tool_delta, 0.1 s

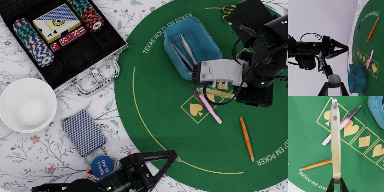R 241 783 311, -3 100 -3, 16 3 99, 8. L 84 742 172, 86 0 50, 0 100 0, 17. Camera 879, 5 93 36, 100 -5 0

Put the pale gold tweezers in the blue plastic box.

R519487466496505469497 L500500500500500500499
